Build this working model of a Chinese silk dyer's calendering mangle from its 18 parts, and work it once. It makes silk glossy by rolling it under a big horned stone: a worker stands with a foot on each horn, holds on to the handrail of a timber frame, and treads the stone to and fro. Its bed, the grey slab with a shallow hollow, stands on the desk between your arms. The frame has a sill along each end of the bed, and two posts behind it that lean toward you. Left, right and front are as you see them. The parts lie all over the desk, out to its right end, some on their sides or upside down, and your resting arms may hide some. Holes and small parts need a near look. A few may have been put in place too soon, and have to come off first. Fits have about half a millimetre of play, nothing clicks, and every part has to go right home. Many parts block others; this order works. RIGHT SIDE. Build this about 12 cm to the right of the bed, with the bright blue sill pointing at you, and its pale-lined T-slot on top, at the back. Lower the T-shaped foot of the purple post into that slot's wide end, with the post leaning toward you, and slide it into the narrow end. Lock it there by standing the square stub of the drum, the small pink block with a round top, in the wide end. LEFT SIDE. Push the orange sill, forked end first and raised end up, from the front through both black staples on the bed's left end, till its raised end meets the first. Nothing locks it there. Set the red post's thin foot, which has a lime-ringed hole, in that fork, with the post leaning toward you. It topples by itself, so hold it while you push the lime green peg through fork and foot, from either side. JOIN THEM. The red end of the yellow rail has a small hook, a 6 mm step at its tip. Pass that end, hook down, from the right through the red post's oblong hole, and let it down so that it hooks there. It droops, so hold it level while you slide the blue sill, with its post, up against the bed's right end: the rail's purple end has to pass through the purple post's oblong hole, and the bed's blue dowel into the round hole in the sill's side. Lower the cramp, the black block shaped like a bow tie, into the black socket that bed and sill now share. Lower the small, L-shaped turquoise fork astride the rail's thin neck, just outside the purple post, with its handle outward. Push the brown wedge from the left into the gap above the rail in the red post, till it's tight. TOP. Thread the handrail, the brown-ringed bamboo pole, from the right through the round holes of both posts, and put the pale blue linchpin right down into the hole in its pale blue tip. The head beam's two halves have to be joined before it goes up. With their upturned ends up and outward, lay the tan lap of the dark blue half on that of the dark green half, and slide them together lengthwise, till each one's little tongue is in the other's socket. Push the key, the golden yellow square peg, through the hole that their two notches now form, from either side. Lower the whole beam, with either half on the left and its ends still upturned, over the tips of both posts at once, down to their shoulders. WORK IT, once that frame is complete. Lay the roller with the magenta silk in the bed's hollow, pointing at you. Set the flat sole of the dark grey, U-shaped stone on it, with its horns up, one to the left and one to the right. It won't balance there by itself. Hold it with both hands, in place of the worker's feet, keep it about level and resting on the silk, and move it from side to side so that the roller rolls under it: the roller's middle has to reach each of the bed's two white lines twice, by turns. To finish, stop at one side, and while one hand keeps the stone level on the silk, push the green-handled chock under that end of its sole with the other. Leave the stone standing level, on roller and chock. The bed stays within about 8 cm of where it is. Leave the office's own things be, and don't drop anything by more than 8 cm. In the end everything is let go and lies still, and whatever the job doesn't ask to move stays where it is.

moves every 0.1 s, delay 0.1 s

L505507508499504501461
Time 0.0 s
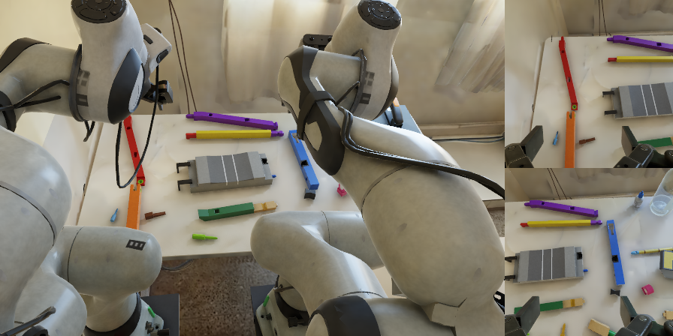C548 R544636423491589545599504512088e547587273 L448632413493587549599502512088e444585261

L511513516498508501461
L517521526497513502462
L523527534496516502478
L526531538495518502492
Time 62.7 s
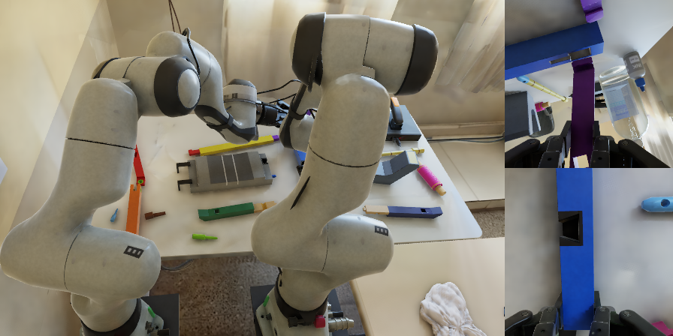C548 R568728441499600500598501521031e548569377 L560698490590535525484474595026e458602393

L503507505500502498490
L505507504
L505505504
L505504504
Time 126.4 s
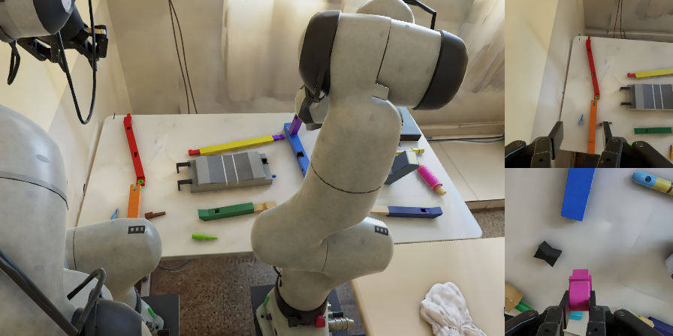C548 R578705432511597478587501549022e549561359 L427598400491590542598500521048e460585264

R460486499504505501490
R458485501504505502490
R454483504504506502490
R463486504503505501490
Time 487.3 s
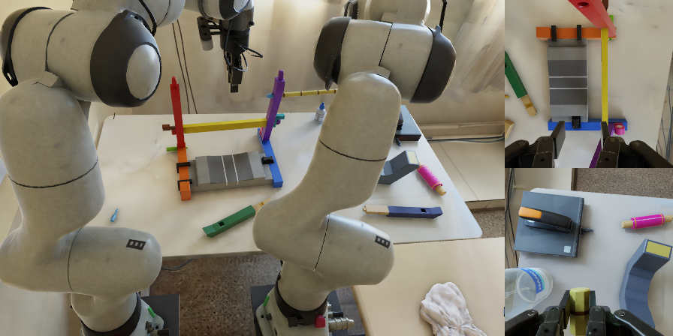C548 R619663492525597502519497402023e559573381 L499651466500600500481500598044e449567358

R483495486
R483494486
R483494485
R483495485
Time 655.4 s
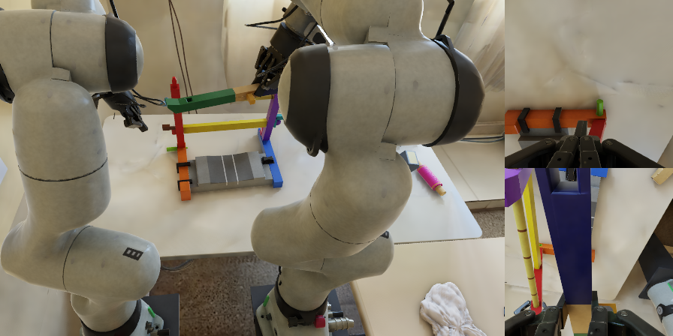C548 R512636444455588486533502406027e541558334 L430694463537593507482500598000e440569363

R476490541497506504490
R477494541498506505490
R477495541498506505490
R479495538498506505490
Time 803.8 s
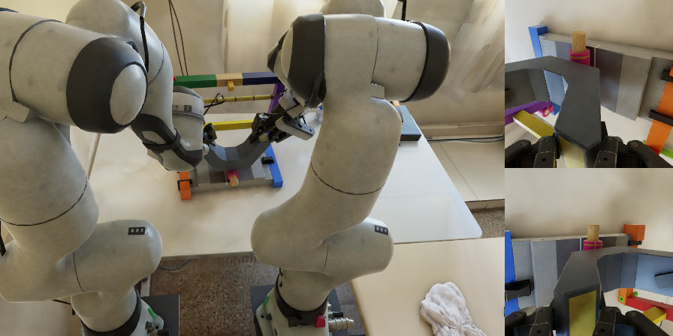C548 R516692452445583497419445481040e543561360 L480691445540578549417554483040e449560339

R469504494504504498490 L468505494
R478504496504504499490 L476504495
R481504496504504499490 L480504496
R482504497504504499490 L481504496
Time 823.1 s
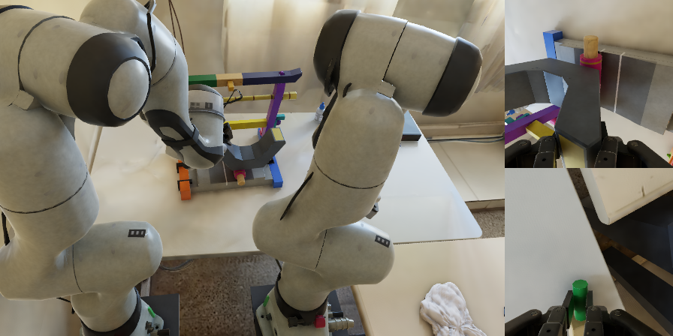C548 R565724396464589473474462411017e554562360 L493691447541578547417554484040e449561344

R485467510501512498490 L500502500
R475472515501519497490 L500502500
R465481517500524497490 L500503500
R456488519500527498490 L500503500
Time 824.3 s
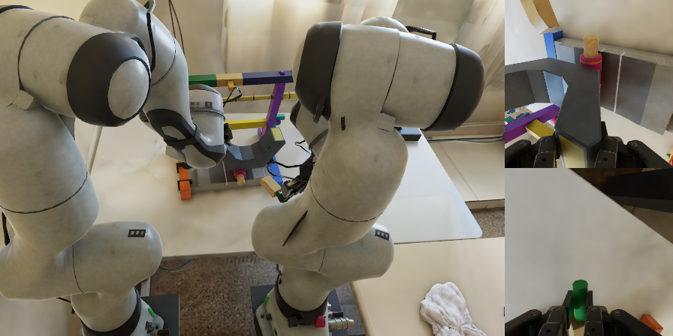C548 R537710413451587500427458446017e545558345 L493691447541577548418554484040e449561345

R479499511498517500490 L501503500
R480499511498516500490 L501503500
R482500509498514500490 L501503500
R486500505499511499490 L501503500
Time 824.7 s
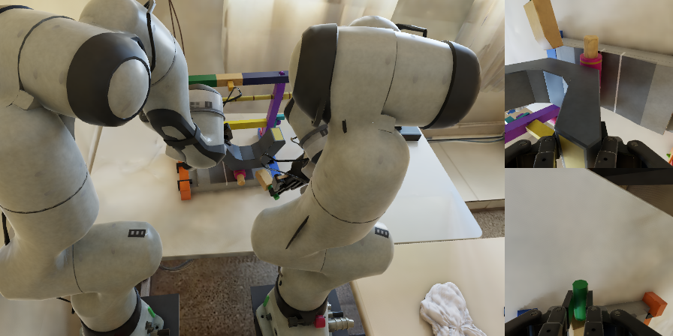C548 R531709417448585506421455458017e544558344 L493692447541577548418554484040e449561345

R491504504499508498490 L501503500
R494507503499506498490 L501503500
R495510503499505498490 L501503500
R495513503499504498490 L501503500
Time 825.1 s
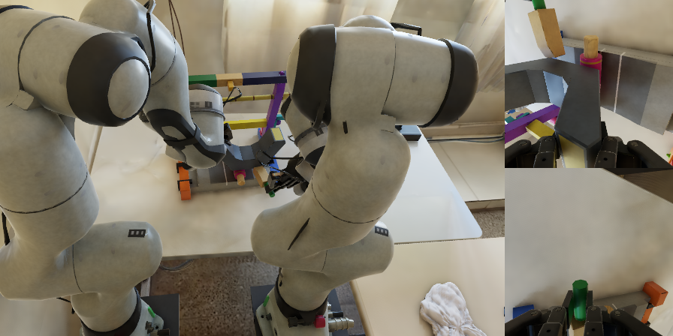C548 R529709419447584509419454463017e544558344 L493692447541577548418554484040e449561345

R496516503498503497490 L501503500
R497518502498502497490 L501503500
R498518501498502497490 L501503500
R499517501498501497490 L501503500
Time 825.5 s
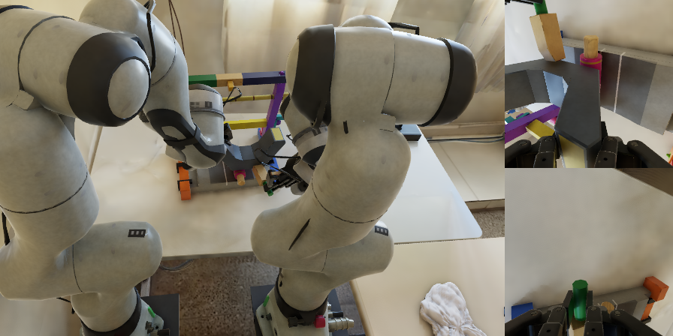C548 R527709420447584511419453466017e544558345 L493692447541577548418554484040e449561345

R499516501498500497490 L501503500
R500515501499500497490 L501503500
R500515501499500497490 L501503500
R499514501498500497490 L501503500
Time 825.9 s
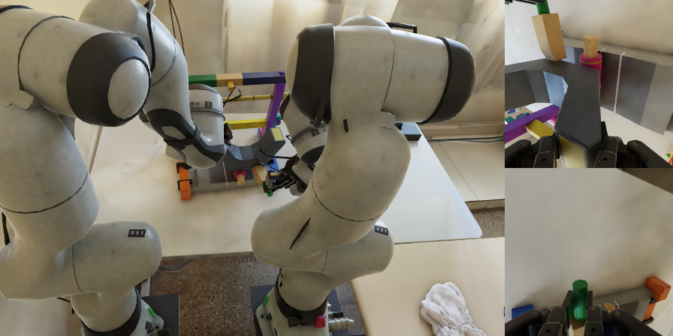C548 R527710420448584511418454467017e544558346 L493692447541577548418554484040e449561345

R499511501 L501503500
R499506502 L501503500
R500502502 L501503500
L501503500
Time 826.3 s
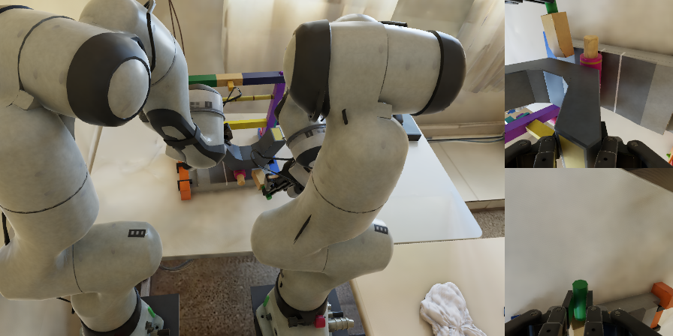C548 R527713420450586509417455467017e543559350 L493692447541577548418554484040e449561345

R501497500 L501503500
R501497500 L501503500
R501497499 L501503500
R501497499 L501503500
R501497499 L501503500
R501497499 L501503500
R501497499 L501503500
R501497499 L501503500
R501497499 L501503500
R501497499 L501503500
R501497499 L501503500
R500497499 L501503500
R500497499 L501503500
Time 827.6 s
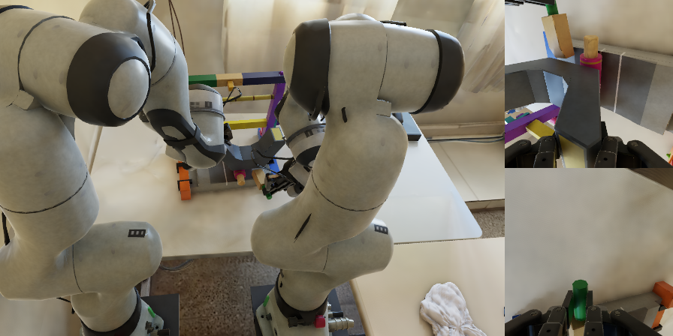C548 R527714421450586510417455467017e543559351 L493692447541577548418554484040e449561345

R499498498 L501503500
R499499497 L501503500
R499500498 L501503500
L501503500
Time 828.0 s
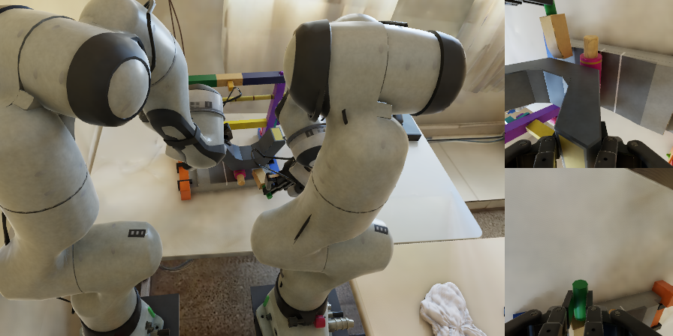C548 R527713420450586510417455467017e543559350 L493692447541577548418554484040e449561345

L501503500
L501503500
L501503500
R499502500500500498490 L501503500
R498503500500500496490 L501503500
R498504502500500495490 L501503500
R497505505500499495490 L501503500
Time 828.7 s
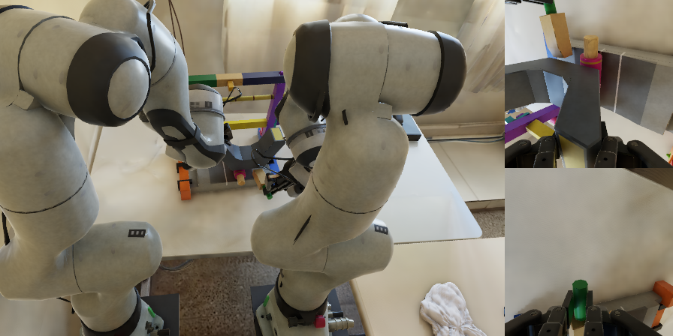C548 R528713420451586510416456468017e543559350 L493692447541577548418554484040e449561345

R496505506500499496490 L501503500
R495504508 L501503500
R496504510 L501503500
R496504512 L501503500
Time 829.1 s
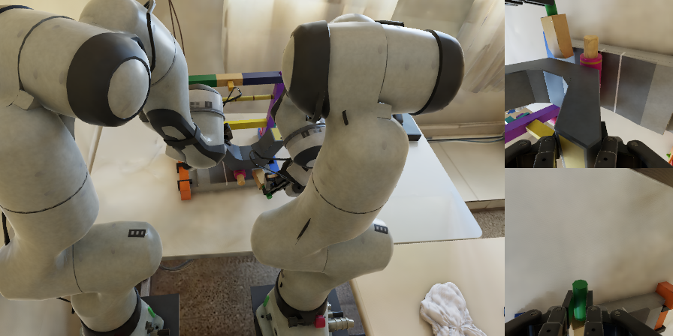C548 R527713421452587510415458468017e543559350 L493692447541577548418554484040e449561345

R496505513 L501503500
R495506514 L501503500
R495506515 L501503500
R495506517 L501503500
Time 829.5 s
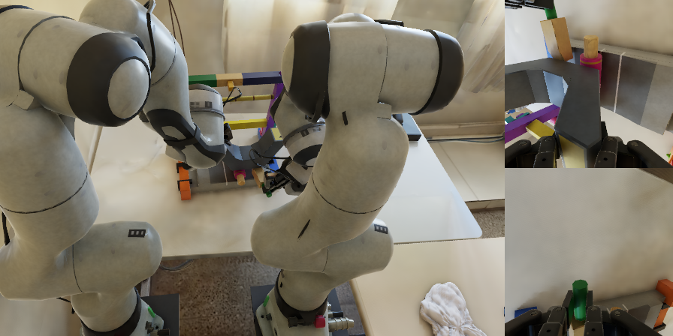C548 R527713422453587511415458468017e543559350 L493692447541577548418554484040e449561345

R494507520 L501503500
R495508519 L501503500
R495509520 L501503500
R495509521 L501503500
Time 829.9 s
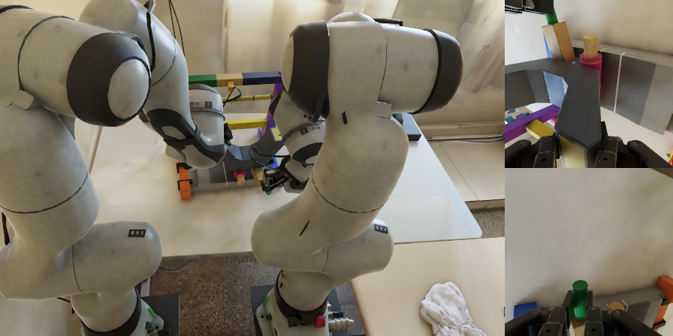C548 R527712424453587511415458468017e543559350 L493692447541577548418554484040e449561345

R495509520 L501503500
R495510520 L501503500
R494509522 L501503500
R494509523 L501503500
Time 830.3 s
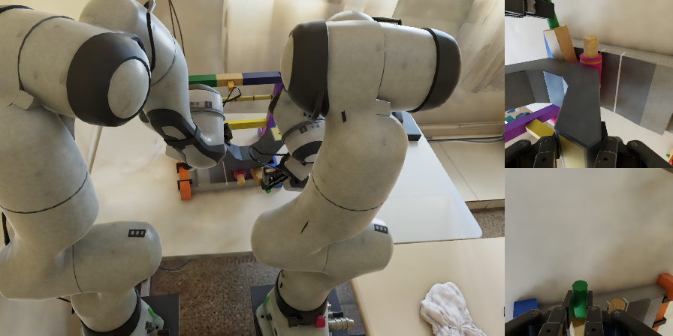C548 R526712425453587511415458468017e542559351 L493692447541577548418554483040e449561345

R494509526 L501503500
R500500500500500500490 L501503500
R500500500 L501503500
L501503500
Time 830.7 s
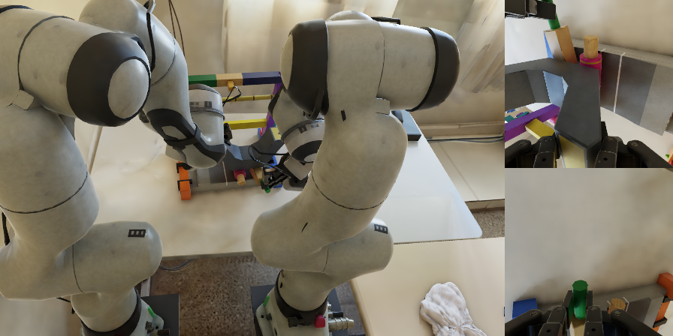C548 R526712425452587511415458469017e542559352 L493692447541577548418555483040e449561345

L501503500
R500501500 L501503500
R500501500502500500490 L501503500
R500503499503501500490 L501503500
R500504499505501500490 L501503500
R501505500506500500490 L501503500
R501506500506499499490 L501503500
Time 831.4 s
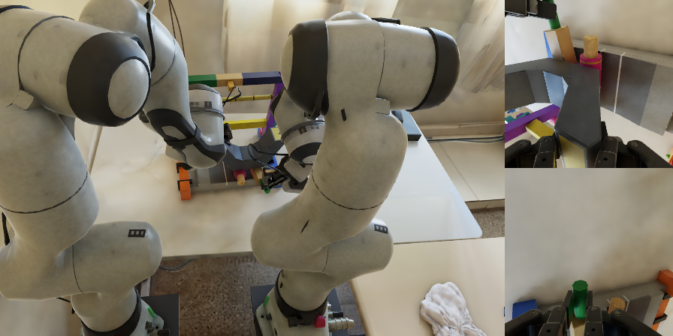C548 R526713425451586514415457470017e542559352 L493692447541577548418555483040e449561345

R501506500506499499490 L501503500
R500506501505498499490 L501503500
R500506503504498498490 L501503501
R499505504503498498490 L501503500
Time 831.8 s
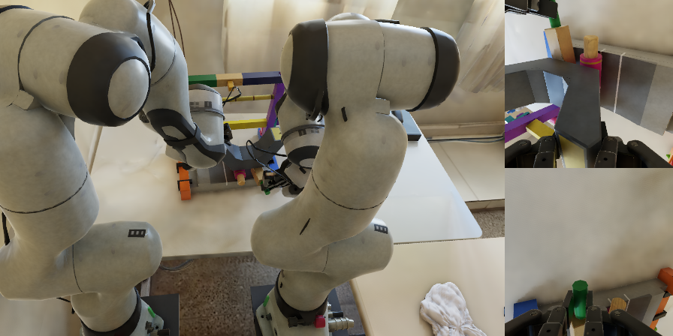C548 R526714425451585519415457470017e542559352 L493692447542577548418555483040e449561345

R499505507502498498490 L501503501
R499505510501498498490 L501503501
R498505513501498498490 L501503501
R498505516501498498490 L501503501
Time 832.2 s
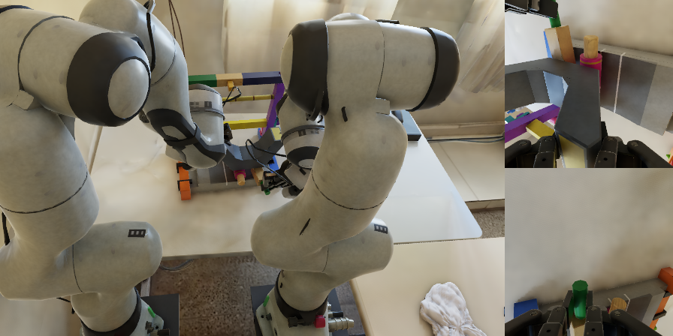C548 R526714425451585520415458469017e542559352 L493692447542577548418555483040e449561345

R498505516501498498490 L501503501
R497505518501498498490 L501503501
R496506520501498498490 L501503501
R496506521501498498490 L501503501
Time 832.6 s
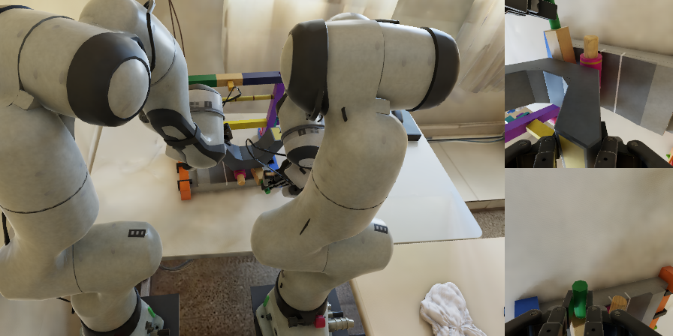C548 R526713426451585520415458469017e542559352 L493692447542577548418555483040e449561345

R495506523 L501503500
R495506526 L501503500
R494506527 L501503500
R494506530 L501503500
R493506532 L501503500
R493506534 L501503500
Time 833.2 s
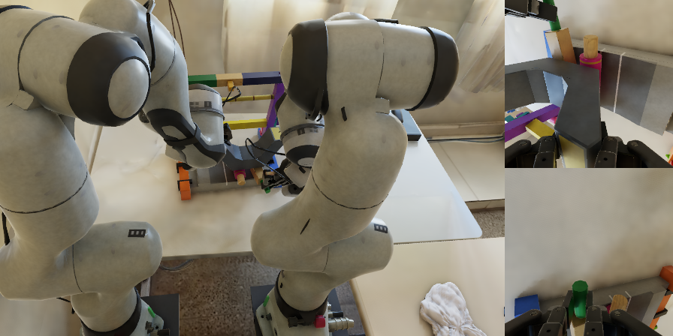C548 R526713427451585520415459469017e542559352 L493692447541577548418555483040e449561345

R493506535 L502503500
R493506534 L503502500
R493508528 L504502499
R493508523 L504502499
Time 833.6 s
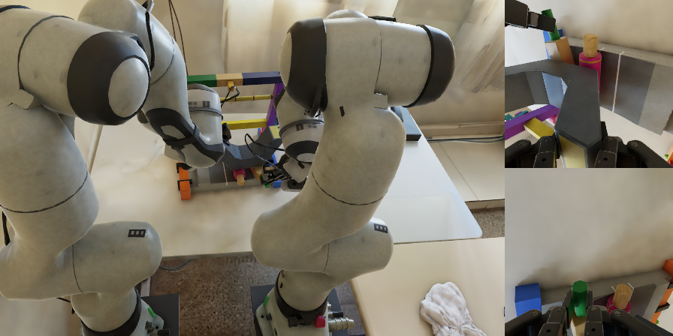C548 R526713431451585522415459468017e542560354 L492692447542577548418555483040e449561345

R493508521 L504502499
R494508520 L504502499
R494508519 L504502499
R494508519 L504502499
R494508519 L504502499
R494508519 L504502499
R494508519 L504502499
R494508517 L504502499
R495508515500500500490 L504502499
R496508511502501500490 L504502499
R496508508503502501490 L504502499
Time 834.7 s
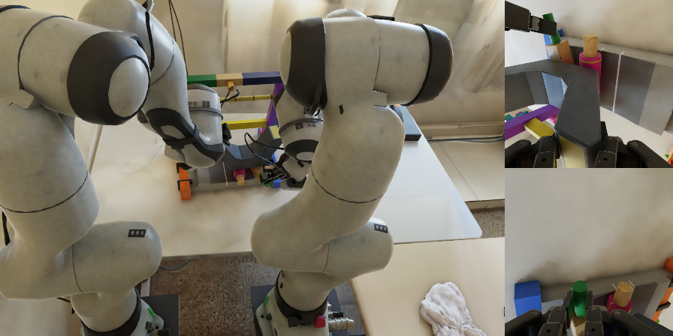C548 R525713432451585522415459468017e542560356 L493692447542577548418555483040e449561345

R498508505505502501490 L504502499
R499508501506502501490 L504502499
R499508502504500500490 L504502499
R499507502503499500490 L503502499
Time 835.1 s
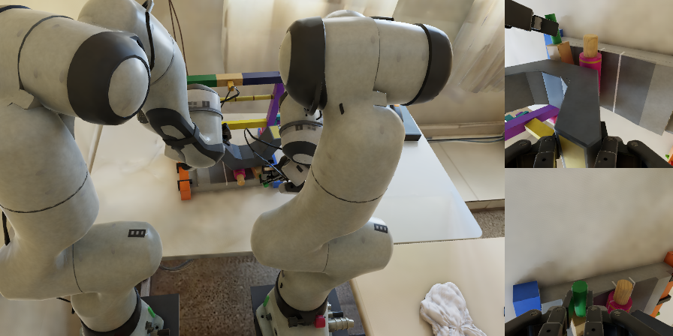C548 R525713432450582528414458470017e542560356 L493692447542577548418555483040e449561345

R499507505 L503502499
R499507507 L503502499
R498507509 L503502499
R497507512 L503502499
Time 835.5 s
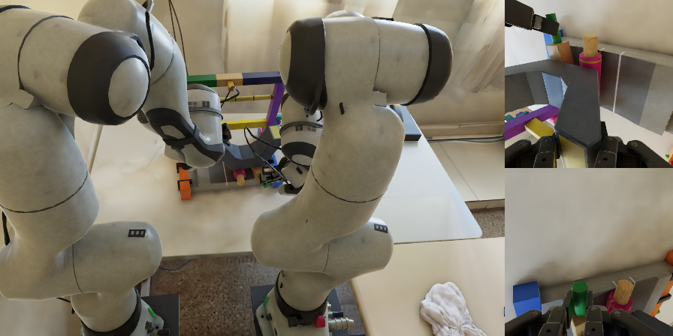C548 R525713432450582529414458470017e542560356 L493692447542577548418555483040e449561345

R497507514 L503501499
R496507517 L503502499
R495507519 L503502499
R495508521 L503501499
R495509518 L503501499
R495509517 L503502499
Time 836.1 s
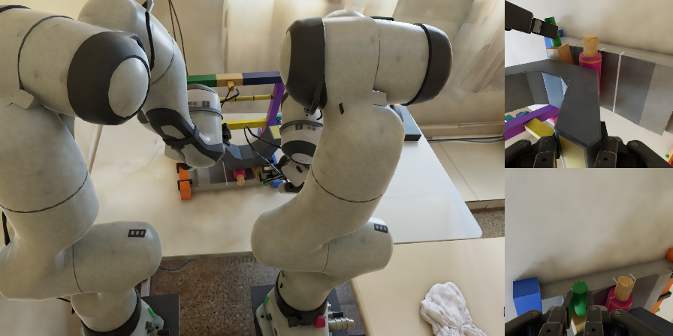C548 R525713433450582530414459470017e542560356 L493692447542577548418555483040e449561345

R495509517 L503501499
R495509516 L503501499
R495509516 L503502499
R495508515 L503501499
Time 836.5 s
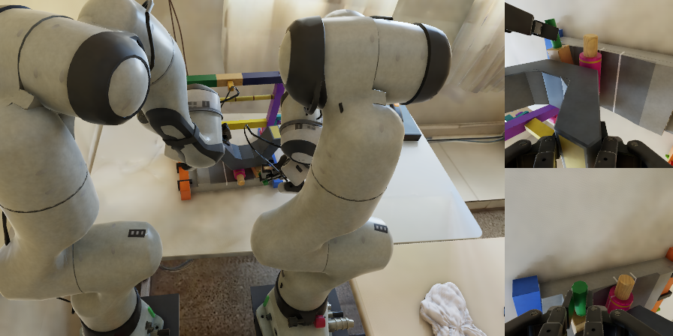C548 R525713434450582530414459470017e542561357 L493692447542577548418555483040e449561345

R496508512 L503501499
R497508508 L504501499
R499508502 L504501499
R500507497 L504501499
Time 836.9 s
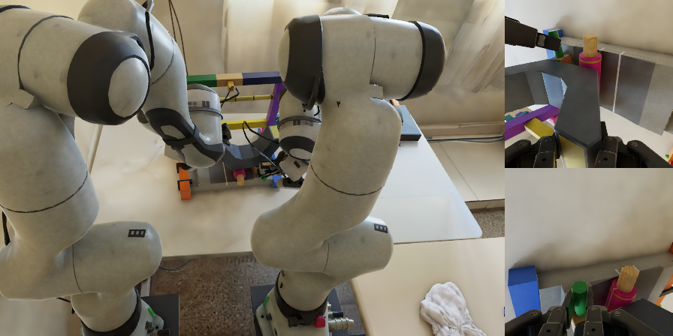C548 R524713439450581530414459469017e542561360 L493692447542577548418555483040e449561345

R501507493 L504501499
R501506492 L504501499
R501505492 L504501499
R501505492 L504501499
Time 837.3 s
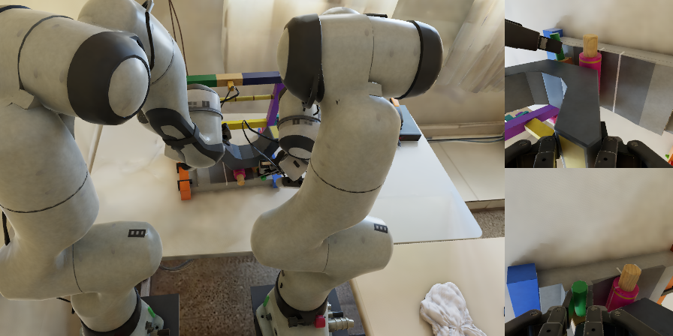C548 R523714439450581530415459468017e542562361 L493692447542577548418555483040e449561345

R502504493 L504501499
R502503493 L504501499
R502503493 L504501499
R501502496 L502501499
R500500499 L501501499
R500500499499500499516 L501501499499500500532
R500500499499500499516 L501501499499500500532
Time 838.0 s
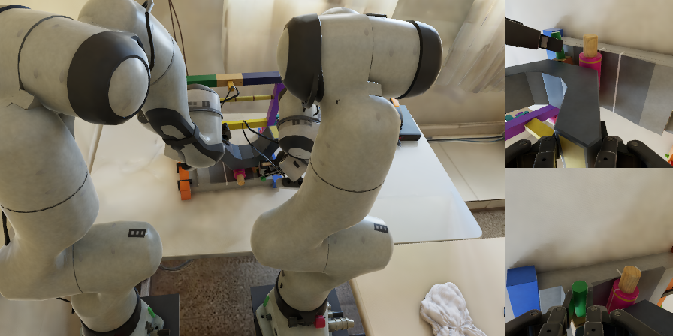C548 R523714439450581530415459468017e542562362 L493692447542577548418555483040e449561345

R500500499499500499516 L501501499499500500532
R500499500499500499507 L501500500500500500524
R500497503 L501496503501500500513
R501495504 L501492505
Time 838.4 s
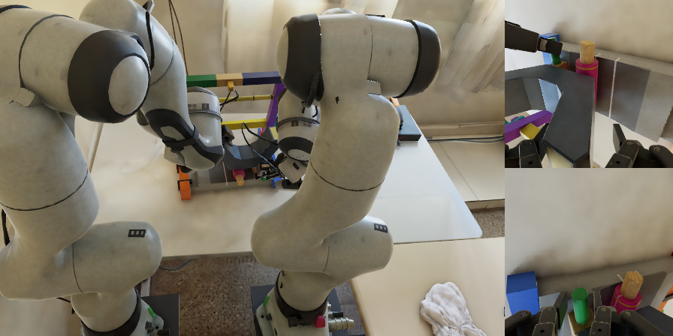C548 R523716438450582528414459469033e542562362 L492694445542578547418555482071e449562346

R500495504 L502491506
R500495504 L502491506
R500495503 L501492505
R500496502 L500494503
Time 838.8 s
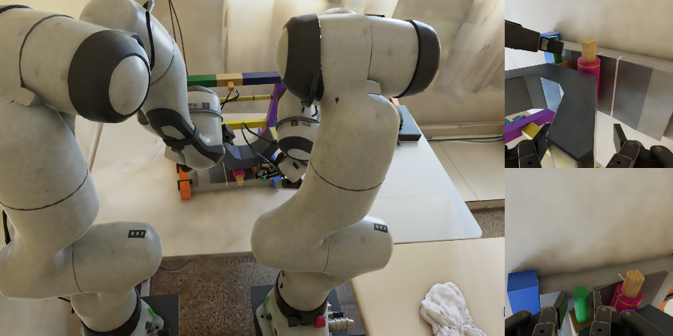C548 R523716439451582529414460469033e542562362 L493694446542577547418555483072e449562346

R500496500 L498496500
R500497499 L498497499
R500497499 L498498499
R500497499 L499498498
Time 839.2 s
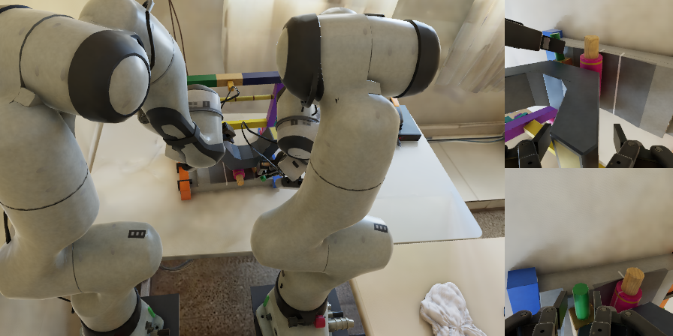C548 R523715439451582528414459469033e542562362 L493693447542577548418555483072e449562346

R500497499 L499498498
R500497499 L499499498
R500498499 L499500497
R500499498 L500501497
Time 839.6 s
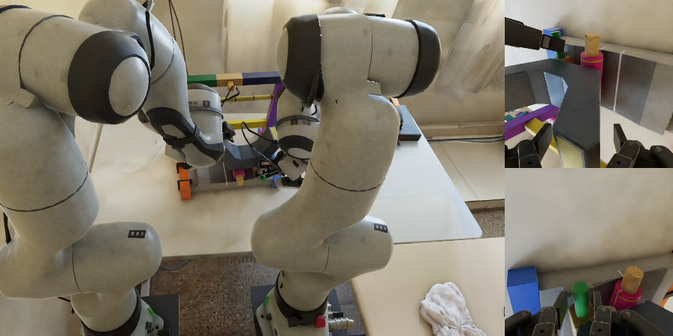C548 R523715439451582529414459469033e542562362 L493692448542577548418555483072e449561345

R500500498 L500502497
R500500497 L500501497
R501500497
R501500498
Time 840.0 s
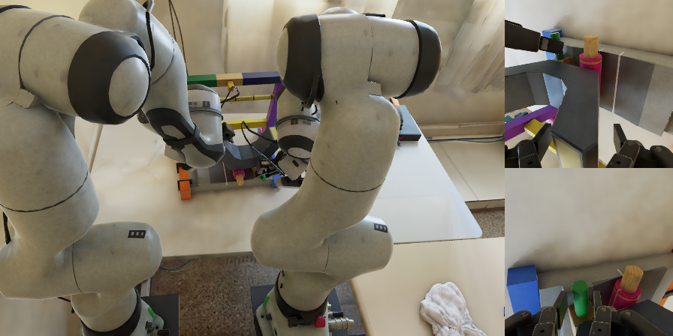C548 R523715439451582529414459469033e542562362 L493692447542577548418555483072e449561345

hold
hold
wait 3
R502497499 L499498498
R504494498 L498495495
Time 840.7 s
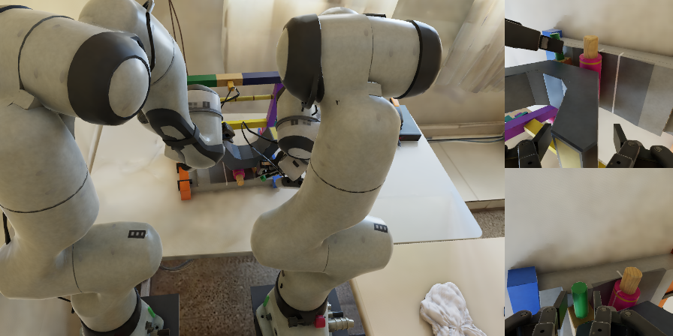C548 R523715439451582529414459469033e542562361 L492692447542577548418555483072e449561344

R510485495 L494486488
R515476493 L491478481
R521466490 L487468474
R523459487 L483462468
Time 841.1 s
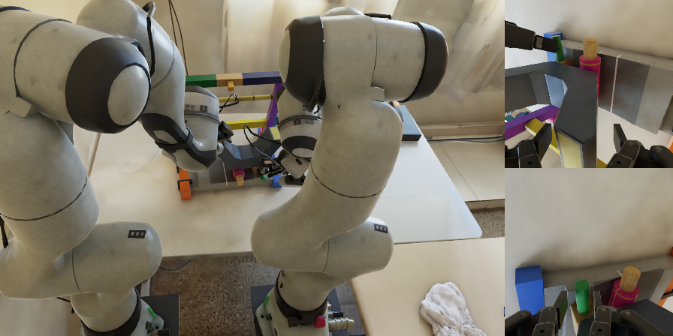C548 R526712438452583527414460469033e542561356 L491690444542578547418555482072e450560338

R522454485502501503500 L480458464
R521453483502501503500 L479457462
R514465487502500503500 L485468472
R506478491502500503500 L491479482
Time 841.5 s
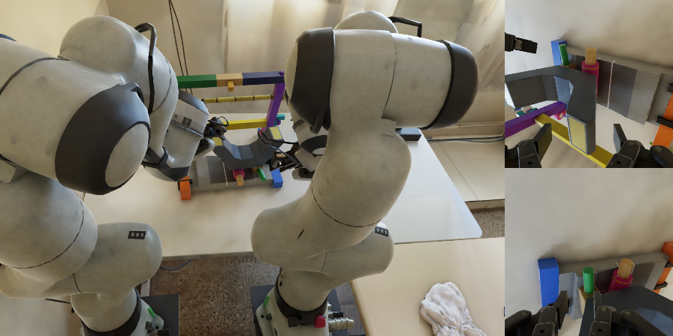C548 R534700434453584528413461469033e543558341 L486679436541578547418554482072e454559318

R500490495501500503500 L497490491
R498498497 L500497498
L502499502
R498500501 L503499504
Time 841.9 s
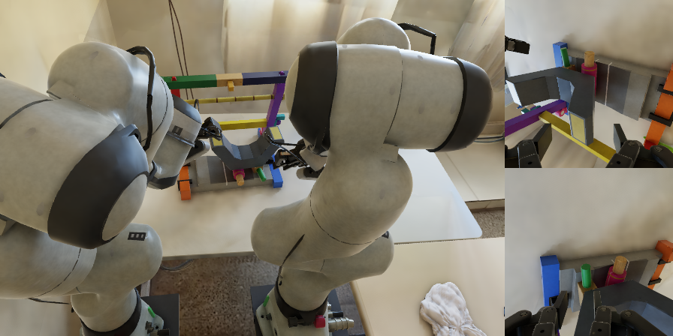C548 R535696432452583529413461469033e543558333 L484676431541577548418554482072e455560307

R499499502 L503499504
R500499503 L503499504
R501500503 L503499504
R501500504 L502499504
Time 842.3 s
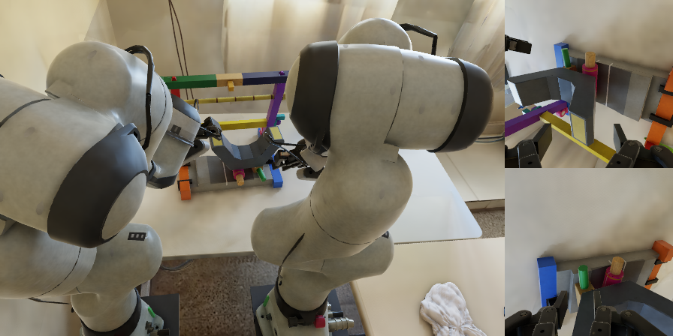C548 R534696431451582529414459469033e543558333 L484675431542577548418555482072e455560307

R501500504 L501500504
R501501503 L501501503
R501501502 L500503502
R501502501 L500503501
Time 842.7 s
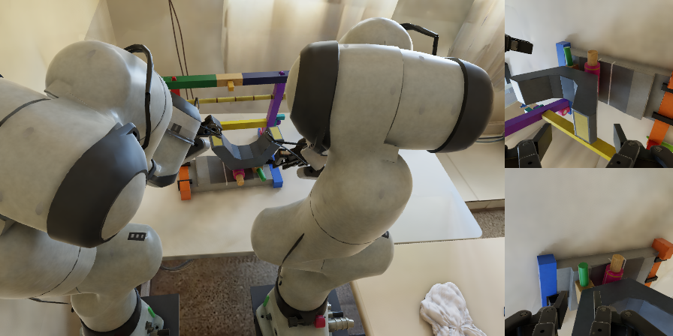C548 R534695432450582529414459469033e543558333 L484675432542577548418555483072e455560307

R500503500 L500503501
R500503500 L500502501
R500503500
R500503500
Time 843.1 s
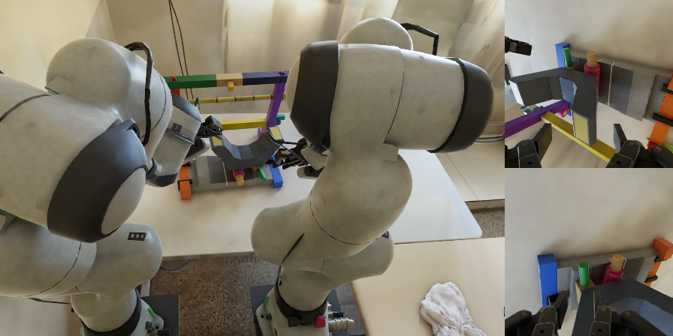C548 R535695432450582529414459469033e543558334 L485675432542577548418555483072e455560308

R500502501
hold
hold
hold
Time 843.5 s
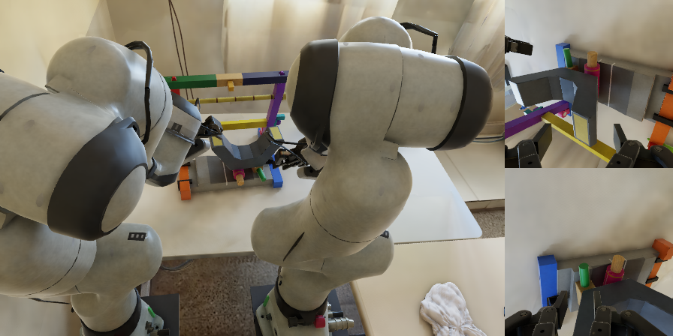C548 R535696432450582529414459469033e543558334 L485675432542577548418555483072e455560308

hold
hold
hold
hold
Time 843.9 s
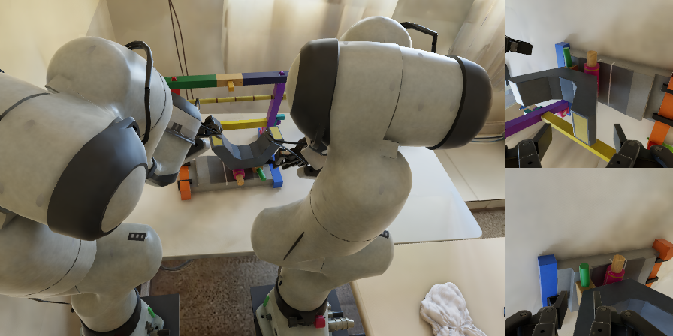C548 R535696433450582529414459469033e543558335 L485675432542577548418555483072e455560308

hold
hold
hold
hold
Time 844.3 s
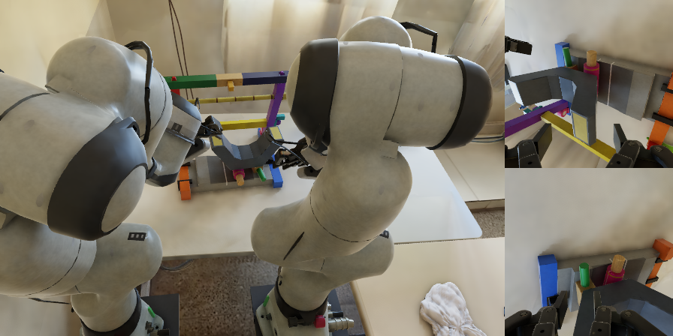C548 R535696433450582529414459469033e543558335 L484675432542577548418555483072e455560308

hold
hold
hold
hold
